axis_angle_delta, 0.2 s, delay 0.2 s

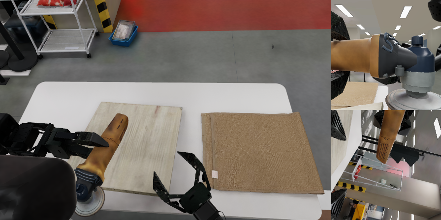R 323 -136 226, 74 67 9, 63 -73 25, 85. L 318 9 285, -7 -100 -4, -4 4 -100, 50. Camera 17 -207 886, 59 10 -80, 7 -100 -7

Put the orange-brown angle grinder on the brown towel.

right position: 0.5 1.4 1.4; rotation: -0.56 -0.76 0.32 17.6; gripper: 8.5
left position: 0.0 0.0 0.0; rotation: 0.70 0.37 -0.61 0.1; gripper: 0.9
